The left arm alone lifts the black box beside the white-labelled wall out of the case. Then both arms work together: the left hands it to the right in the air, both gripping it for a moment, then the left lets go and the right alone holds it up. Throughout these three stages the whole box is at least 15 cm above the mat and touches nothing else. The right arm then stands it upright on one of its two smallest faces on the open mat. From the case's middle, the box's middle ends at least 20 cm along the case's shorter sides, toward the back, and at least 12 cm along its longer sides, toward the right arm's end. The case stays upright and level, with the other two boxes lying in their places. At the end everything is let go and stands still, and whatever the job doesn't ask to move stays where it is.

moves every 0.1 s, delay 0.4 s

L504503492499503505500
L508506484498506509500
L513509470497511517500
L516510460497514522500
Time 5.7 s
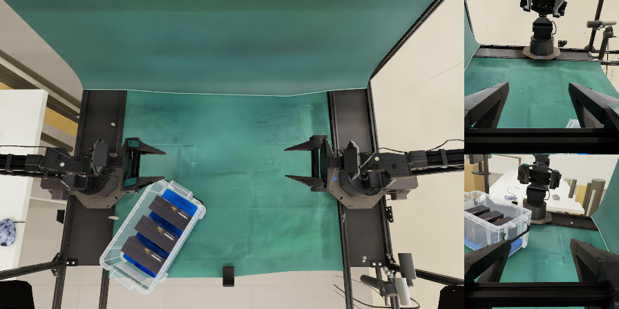C575 R531687295400500502501485599065 L448693295600503500500496400064

L513513453498515526500
L509513451499515527500
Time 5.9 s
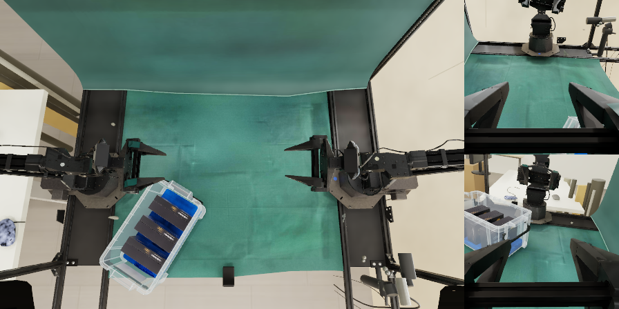C575 R531687295400500502501485599065 L449694294600507498499496400064

L502512451502515527500
L498512451504515526500
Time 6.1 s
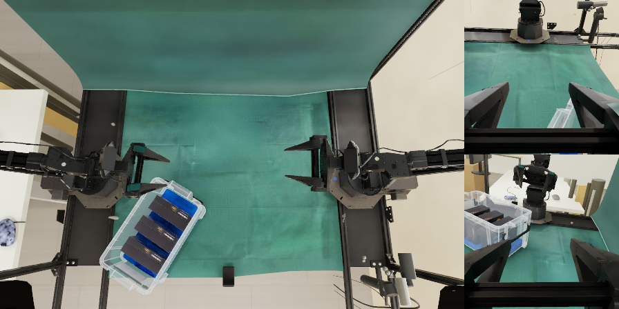C575 R531687295400500502501485599065 L451697288598519491492494400064

L491511452505514526500
L487510454506513526500
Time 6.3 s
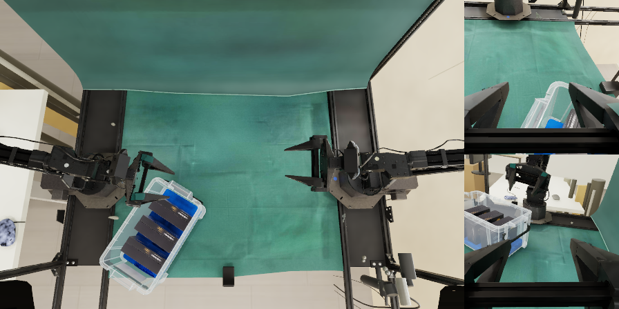C575 R531687295400500502501485599065 L453700280592535482484490402064

L481508456508513526500
L477507458510513526500
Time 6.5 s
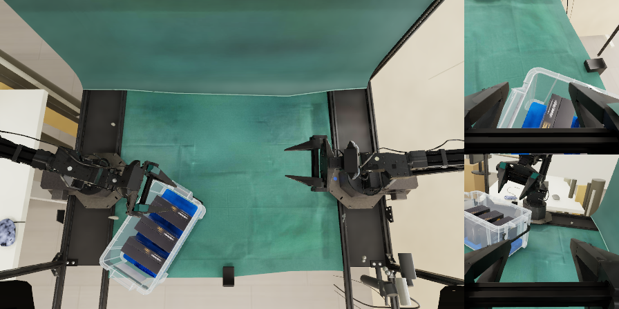C575 R531687295400500502501485599065 L453704271582550474477488403064

L473505460512512525500
L469503462513512524500
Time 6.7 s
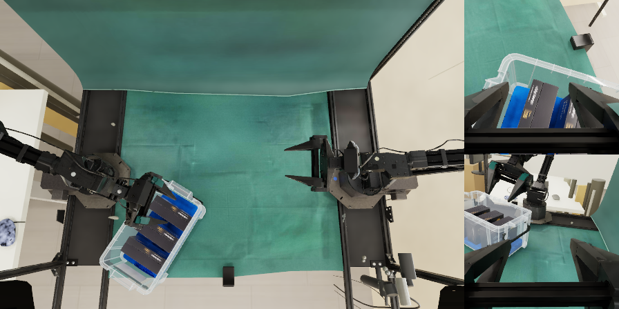C575 R531687295400500502501485599065 L451707262570565469471486405064

L465502466515512523500
L463500470517512522500
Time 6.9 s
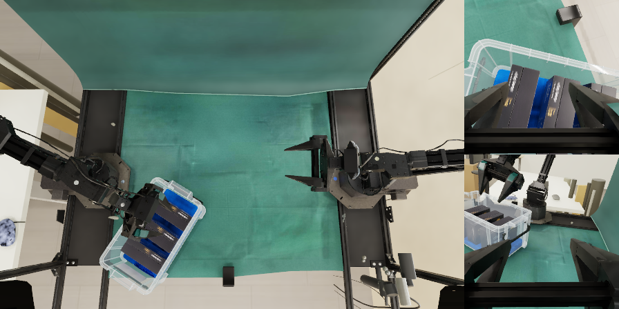C575 R531687295400500502501485599065 L447710254555577468465486407064

L464502475517510519500
L467504480516509516500
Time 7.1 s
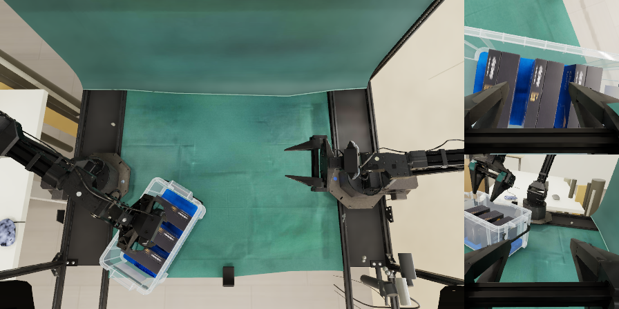C575 R531687295400500502501485599065 L442712247539587471460487409064

L474508486513507511500
L479511490511505508500
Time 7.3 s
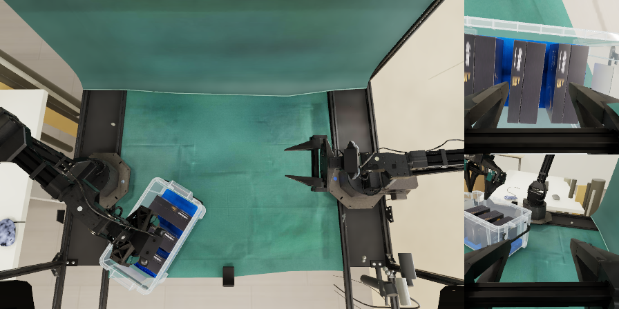C575 R531687295400500502501485599065 L435714241523595477455490411064

L488511494506503504500
L494509496503502502500
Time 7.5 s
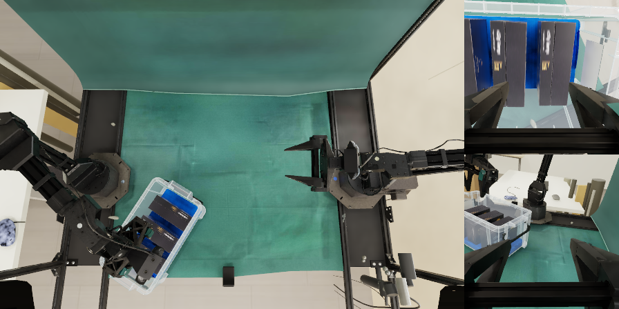C575 R531687295400500502501485599065 L428715237510599487450494414064

L499503499
hold
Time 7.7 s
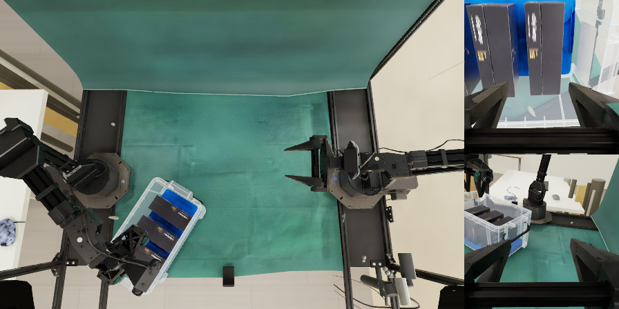C575 R531687295400500502501485599065 L423718235502600495446497416064

L500497501
L500497501
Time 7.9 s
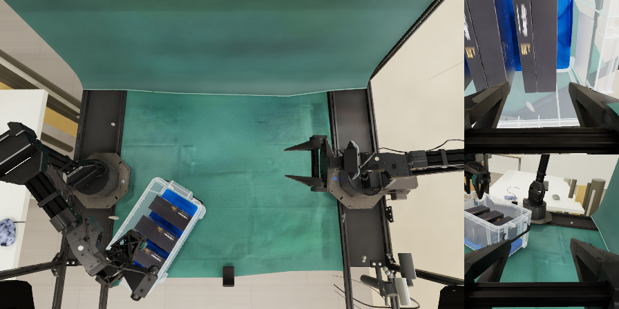C575 R531687295400500502501485599065 L421721233499600500444499417064

L500496501
L500496501
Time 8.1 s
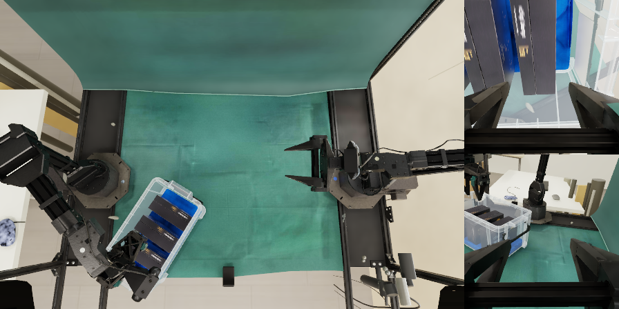C575 R531687295400500502501485599065 L421722233498600500444499417064

L500496501
L500497501
L500498501
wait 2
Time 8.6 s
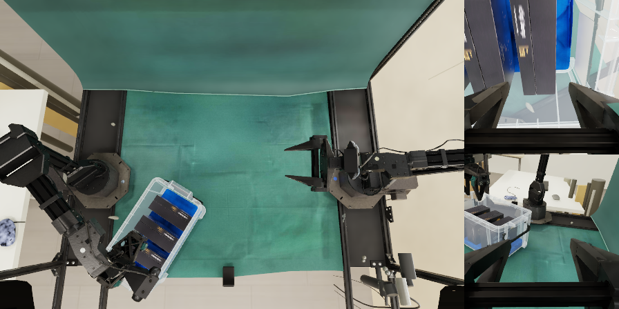C575 R531687295400500502501485599065 L421722233498600500444499417064

hold
hold
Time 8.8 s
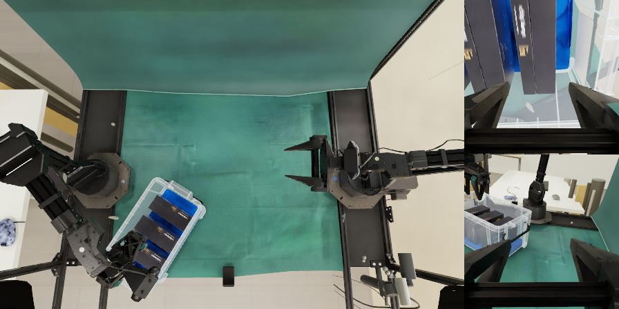C575 R531687295400500502501485599065 L421722233499600500444499417064

L506510498500498500500
L511521496500496500500
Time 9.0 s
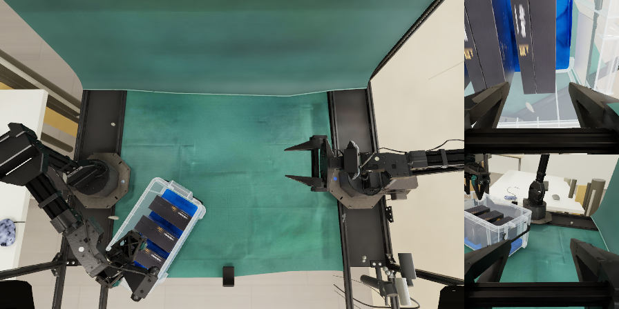C575 R531687295400500502501485599065 L421721233499600500444499417064

L511528496501496500500
L509528498501497500500
L506523499
L504519500
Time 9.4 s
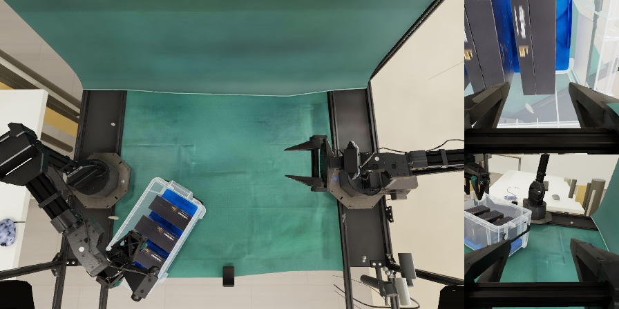C575 R531687295400500502501485599065 L421723233499600499445499416064

L503517501
L502513501
